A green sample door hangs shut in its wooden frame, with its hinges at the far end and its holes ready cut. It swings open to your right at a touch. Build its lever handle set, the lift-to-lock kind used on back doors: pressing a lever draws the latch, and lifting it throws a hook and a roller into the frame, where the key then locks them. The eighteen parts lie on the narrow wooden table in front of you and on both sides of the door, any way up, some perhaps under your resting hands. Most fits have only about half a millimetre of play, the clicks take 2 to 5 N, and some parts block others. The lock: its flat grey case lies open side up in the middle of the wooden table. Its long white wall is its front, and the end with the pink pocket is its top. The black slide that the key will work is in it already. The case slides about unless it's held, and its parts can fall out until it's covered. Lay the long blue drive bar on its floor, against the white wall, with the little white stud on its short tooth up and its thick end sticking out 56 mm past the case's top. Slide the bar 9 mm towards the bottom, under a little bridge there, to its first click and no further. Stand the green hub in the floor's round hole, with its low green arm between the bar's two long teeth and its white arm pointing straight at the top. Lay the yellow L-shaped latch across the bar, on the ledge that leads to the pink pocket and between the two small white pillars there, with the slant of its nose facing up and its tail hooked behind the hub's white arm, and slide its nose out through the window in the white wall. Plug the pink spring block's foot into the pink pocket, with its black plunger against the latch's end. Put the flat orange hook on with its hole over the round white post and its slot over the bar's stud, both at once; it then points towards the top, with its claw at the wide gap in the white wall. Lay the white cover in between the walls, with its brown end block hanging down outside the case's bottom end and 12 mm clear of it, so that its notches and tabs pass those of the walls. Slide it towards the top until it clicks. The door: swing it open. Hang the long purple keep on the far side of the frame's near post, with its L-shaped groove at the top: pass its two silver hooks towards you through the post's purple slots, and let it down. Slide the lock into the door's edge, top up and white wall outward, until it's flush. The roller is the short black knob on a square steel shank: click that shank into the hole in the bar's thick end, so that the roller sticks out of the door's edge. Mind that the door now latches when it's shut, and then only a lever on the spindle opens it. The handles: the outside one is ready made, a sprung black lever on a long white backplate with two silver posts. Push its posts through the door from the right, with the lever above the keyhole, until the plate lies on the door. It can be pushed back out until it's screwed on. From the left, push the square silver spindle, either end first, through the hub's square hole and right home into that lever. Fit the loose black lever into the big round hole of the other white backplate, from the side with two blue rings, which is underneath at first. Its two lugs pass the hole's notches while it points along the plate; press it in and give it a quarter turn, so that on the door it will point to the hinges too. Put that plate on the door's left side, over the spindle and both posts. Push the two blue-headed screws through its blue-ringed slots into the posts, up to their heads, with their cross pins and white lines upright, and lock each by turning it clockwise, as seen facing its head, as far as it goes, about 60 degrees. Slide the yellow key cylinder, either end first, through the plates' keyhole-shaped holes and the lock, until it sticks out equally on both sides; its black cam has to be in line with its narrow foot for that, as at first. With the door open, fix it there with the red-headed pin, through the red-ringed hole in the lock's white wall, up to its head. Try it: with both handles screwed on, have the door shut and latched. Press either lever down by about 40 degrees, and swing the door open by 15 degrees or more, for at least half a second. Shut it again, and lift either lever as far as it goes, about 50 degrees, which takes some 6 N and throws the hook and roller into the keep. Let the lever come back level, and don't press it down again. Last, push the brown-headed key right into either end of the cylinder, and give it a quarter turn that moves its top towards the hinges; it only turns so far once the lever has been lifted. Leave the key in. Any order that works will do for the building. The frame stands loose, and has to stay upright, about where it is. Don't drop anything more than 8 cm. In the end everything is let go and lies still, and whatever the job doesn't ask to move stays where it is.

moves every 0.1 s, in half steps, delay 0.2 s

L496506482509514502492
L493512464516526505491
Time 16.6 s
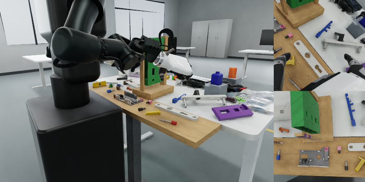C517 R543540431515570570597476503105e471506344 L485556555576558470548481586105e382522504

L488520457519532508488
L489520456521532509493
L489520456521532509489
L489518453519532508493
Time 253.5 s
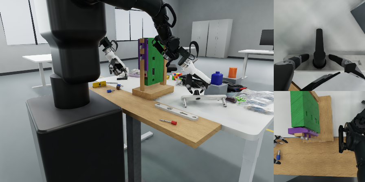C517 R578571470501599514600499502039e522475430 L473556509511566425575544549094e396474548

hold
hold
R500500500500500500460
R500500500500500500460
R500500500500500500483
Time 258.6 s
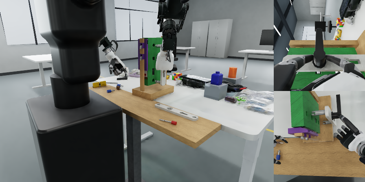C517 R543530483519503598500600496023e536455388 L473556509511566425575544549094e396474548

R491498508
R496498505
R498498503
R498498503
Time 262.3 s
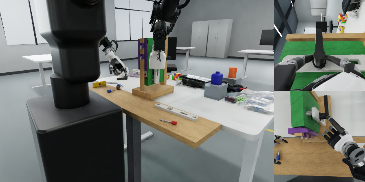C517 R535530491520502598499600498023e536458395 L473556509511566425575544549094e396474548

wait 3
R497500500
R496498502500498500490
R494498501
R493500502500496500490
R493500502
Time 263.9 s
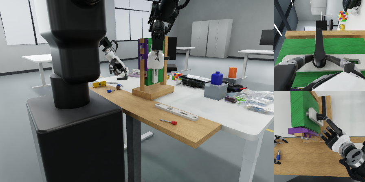C517 R533530492519502598499600498023e536458397 L473556509511566425575544549094e396474548

R492500507
R492500507
R493498505
R496498505
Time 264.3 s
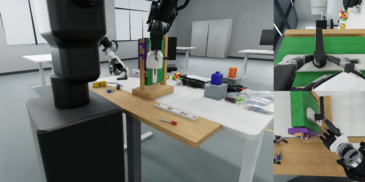C517 R531530494519502598499600498023e536458398 L473556509511566425575544549094e396474548

R498498503
R498500503
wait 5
R497500500
R498500499
R498500499500500500514
R498500499500500500510
R498500499500500500509
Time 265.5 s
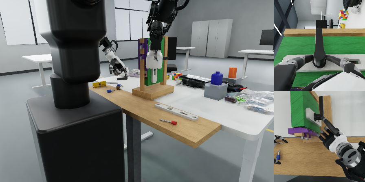C517 R531530494519502598499600498023e536458399 L473556509511566425575544549094e396474548

hold
hold
hold
R500500497500500500514
R499500494500500500514
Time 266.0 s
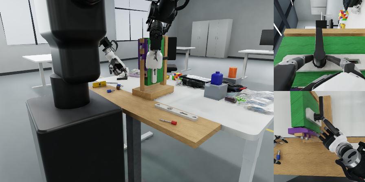C517 R531530494519502598499600498023e536458399 L473556509511566425575544549094e396474548

R505500494498500499509
R507500495498500499505
R507502495
R507504495
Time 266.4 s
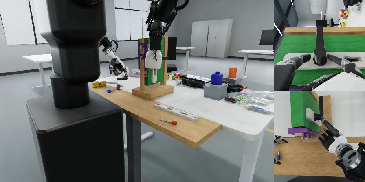C517 R530530494518502598499600498032e536458398 L473556509511566425575544549094e396474548

R507504495
R507502495
R505502497
hold
hold
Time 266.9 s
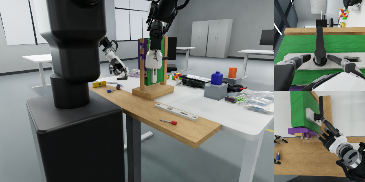C517 R531530493518502598499600498033e536458398 L473556509511566425575544549094e396474548

hold
R499500492 L487492526508494503460
R498500483 L476484553515486504460
R496500482 L475480561516484502466
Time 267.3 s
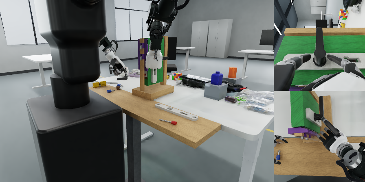C517 R531530493518502598499600498033e536458398 L473556510511566426575544550085e396473548

R500498477502500497500 L472486562516484502473
R501498473504496495500 L469492565518484504480
R502498471504496495500 L470496561518484504500
R512498481507492491500 L470502561516484505500e485474496
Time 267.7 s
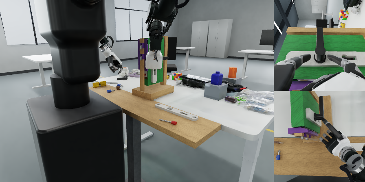C517 R530530489517501599501600498033e536457395 L467554522517574435567539563027e390468548

R519502492508486486500 L469508562516484505500e490476497
R524506496508486486500 L470508563516484502500
R525510491508486483465 L470512563516484502500
R524520486508484483465 L466518562516482505500
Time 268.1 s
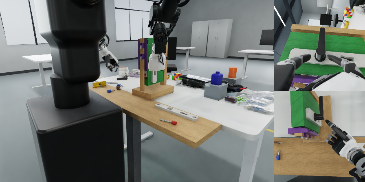C517 R533530486509495600509599504033e536457391 L461554535522582447558533574025e386463547

R524522483507484485489 L466522560515482507500
R518526484507484485500 L466524560516484505500
R512530484507484485500 L466526562516484505500
R507532485506484487500 L467526558513484506500e512498504
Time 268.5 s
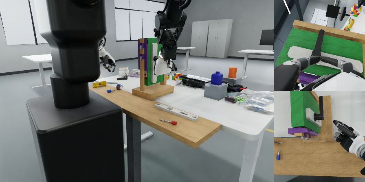C517 R537533484495489599521597512000e537460390 L456557547525588460548525584025e384463547

R499528494503482487500 L469530555513484506500e518502506
R495526503503480487500 L474530559518486504500
R492522507506480487500 L474532556515486504500
R490520510504482485500 L469542549512486504500
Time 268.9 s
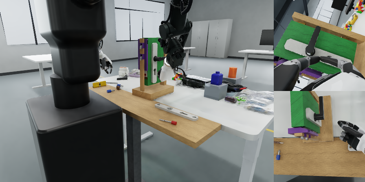C517 R538538481481487597530594518000e537464390 L450563559526592472538516591025e386464547

R488518516503480487500 L472546549513486506500
R485512519503480487500 L473548545512488504500
R485510519504480485500 L474550543512488504500
R484508523504480485500 L473554545512488504500
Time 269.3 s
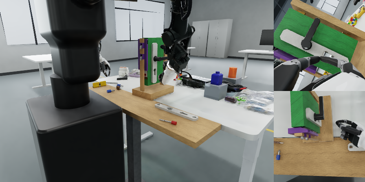C517 R537542483467487593536590525000e536467394 L445570570526595485528508596025e389469548

R486508524503482487500 L475552541511488506500
R482504526504476482500 L483530525505492504500
R481502531505472478500 L493510505
R486496534506472477500
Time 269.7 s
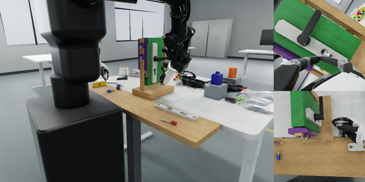C517 R535543487452490587542585533000e536470399 L440579579525597494520501598025e393476547

R487492533506472477500
R488488531507474478500
R486488530506478482500
R488492521504486488500
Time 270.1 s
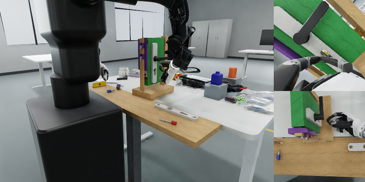C517 R532543492435497576548576544000e534471405 L440580579524597494520501598025e393477547

R488496516502494494500
R487498513
R486498512
R487498513
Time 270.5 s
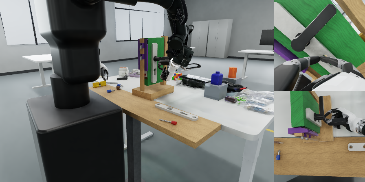C517 R531542496429500571550571550000e533471409 L440580579524597494520501598025e393477547

R487498513
R487498513
R489496511
R491496508
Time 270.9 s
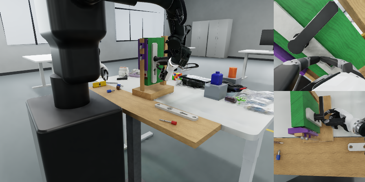C517 R529542498429500571550571550000e533471410 L440580579524597494520501598025e393477547

R495498503 Le491506498
R496498502 Le491506498
R496498502
R498498503
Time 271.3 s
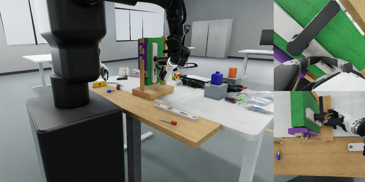C517 R528542499429500571550571550000e533471411 L440580579525597494520501598025e393478547

hold
hold
hold
hold
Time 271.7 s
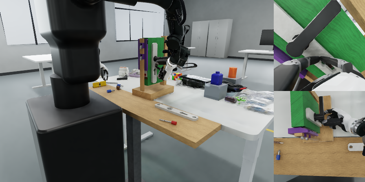C517 R528541499429500570550571550000e533471411 L440580579525597494519501598025e392478547

hold
L500506500
L502512501
L502514501
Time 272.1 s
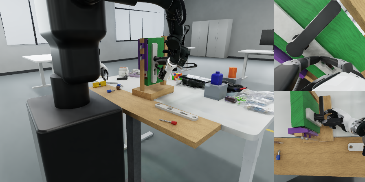C517 R528541499429500570550571550000e533471411 L440580579524597494519501598024e392478547

L503514500
L503514500
L503514500
L500510500
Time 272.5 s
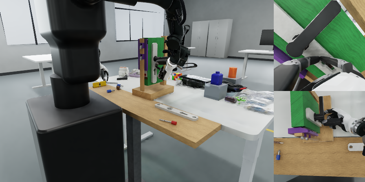C517 R528541499429500570550571550000e533471411 L440583579524597494520501598024e393480547

L500508500
L503510500
L503506500
hold
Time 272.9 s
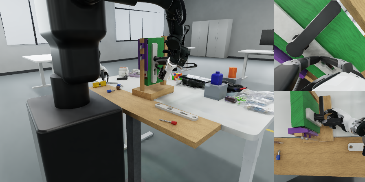C517 R528541499429500570550571550000e533471411 L440585579524597494520501598024e394482546

L500500500
L500500500
hold
hold
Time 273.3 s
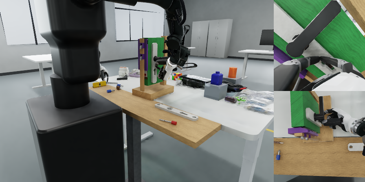C517 R528541499429500570550571550000e533471411 L440585579524597494519501598024e394482546

hold
L500500500500500500478
L500500500499500502478
hold
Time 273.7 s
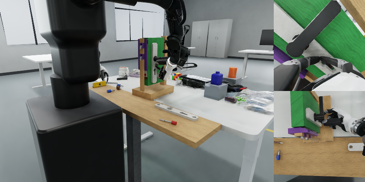C517 R528541499429500570550571550000e533471411 L440585579524597494519501598017e394482546

hold
hold
hold
hold
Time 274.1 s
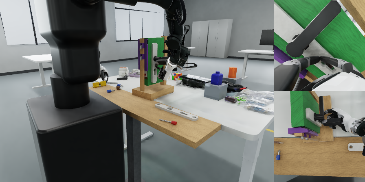C517 R528541499429500570550571550000e533471411 L440585579524597494520502598009e394481546

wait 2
L505468497
L512438494498502499496
L548424482497510495496
L573428466496514492496
L587428457494518488496
L587428457493518489496
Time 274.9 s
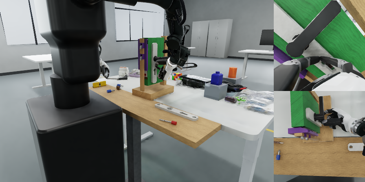C517 R528541499429500570550571550000e533471411 L444574575524597491523504597009e392474548

L586428458495518491496
L586428456496518489496
L581428452497518490496
L580428446498522493496e549442503
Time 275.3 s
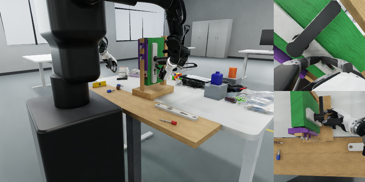C517 R528541499429500570550571550000e533471411 L461561566528594483535507594009e395467549

L579424445499524494496
L576422443499526494496
L567420438502528497496
L562420434506530499496e550424481
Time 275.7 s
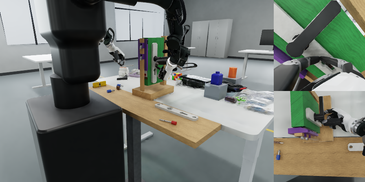C517 R528541499429500570550571550000e533471411 L475547555529593476548508587009e403456549

L544430438513532503496
L532438444521532506496
L519466459515520507496e553438465
L519482476509510502496
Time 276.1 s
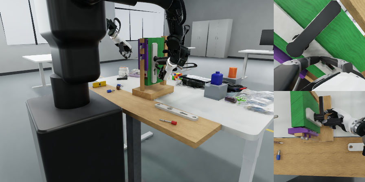C517 R528541499429500570550571550000e533471411 L485533541520595477566504575009e413443545

L512494484
L510496485503504500496e528478481
L508496486e531474476
L510494487
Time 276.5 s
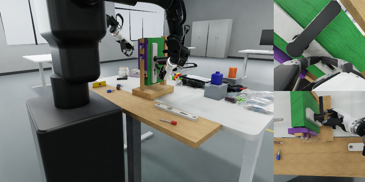C517 R528541499429500570550571550000e533471411 L488531538518596480569502572009e420437541

L510496487503504500496
L509498489e525482479
L505498494e519484482
L503496500
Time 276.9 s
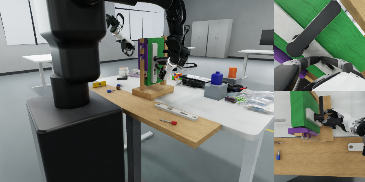C517 R528541499429500570550571550000e533471411 L489531536517597481570501571009e424433538

L504498498
L502498497
L502498497
hold
hold
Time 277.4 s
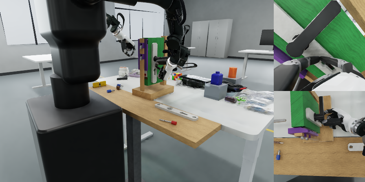C517 R528541499429500570550571550000e533471411 L489530536517597481571501571009e427431535

hold
Le516482480
Le531470464
hold
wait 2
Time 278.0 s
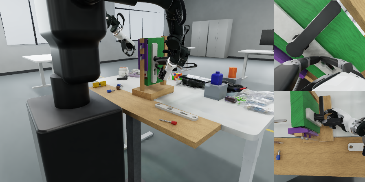C517 R528541499429500570550571550000e533471411 L489530535518597481571501570009e429429532

hold
hold
hold
hold
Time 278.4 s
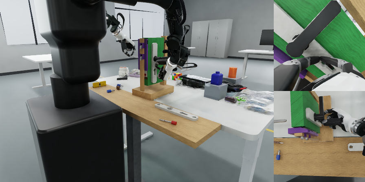C517 R528541499429500570550571550000e533471411 L489530535517597481571501570009e430428532

hold
hold
hold
R496500502
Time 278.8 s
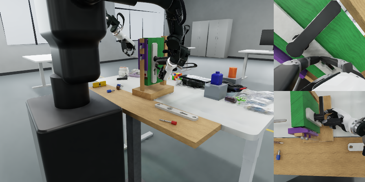C517 R528541499429500570550571550000e533471411 L489530535517597481571501570009e430428531

R493500505
R492500507
R493500505
R495500503
R500500500
hold
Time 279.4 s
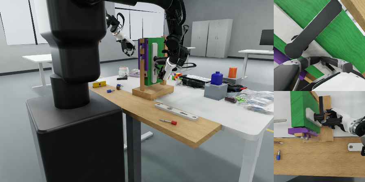C517 R527541500429500571550571550000e533471411 L489530535517597481571501570009e430428531

hold
hold
hold
hold
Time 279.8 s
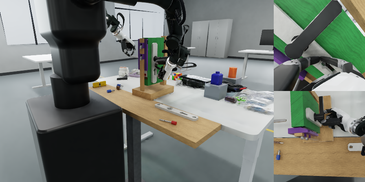C517 R527541500429500570550571550000e533471411 L489530535517597481571501570009e430428531

R499500502
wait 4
L516500487498500503496
L528500474496500505496
L531498471498500503496
L523502477e533490468
L516502482498500503496e531488464
L516496490
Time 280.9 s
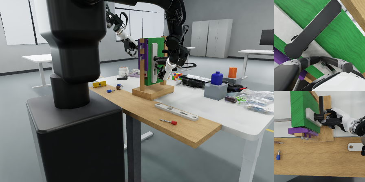C517 R527541500429500570550571550000e533471411 L494530531515597479570504571009e434428528

L515498491
L511500489
L510502490500500503496e517494475
L509502492e519492472
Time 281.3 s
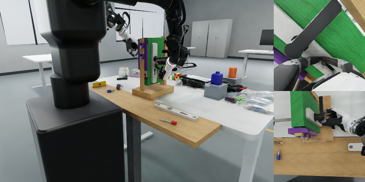C517 R527541500429500570550571550000e533471411 L497530528515597479571505571009e438426523

L512498491
L507498495
hold
hold
